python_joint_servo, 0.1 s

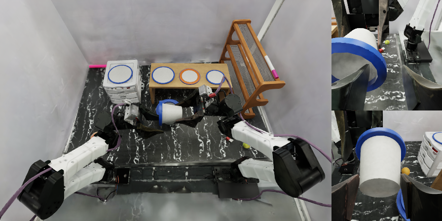R joints 27 71 31 55 -64 13, 205 -31 272, -1 99 11, 100 1 0, 67. L joints -29 58 21 55 61 -17, 153 43 266, -2 -99 13, -100 2 2, 49. Camera -122 11 846, 51 2 -86, 0 -100 -2
right.servo_j([0.468, 1.241, 0.535, 0.957, -1.118, 0.226])
right.gripper.move(0.067)
left.servo_j([-0.502, 1.015, 0.375, 0.955, 1.069, -0.303])
left.gripper.move(0.049)

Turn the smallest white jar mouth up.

right.servo_j([0.471, 1.239, 0.532, 0.954, -1.118, 0.223])
right.gripper.move(0.026)
left.servo_j([-0.499, 1.006, 0.379, 0.950, 1.045, -0.271])
left.gripper.move(0.005)
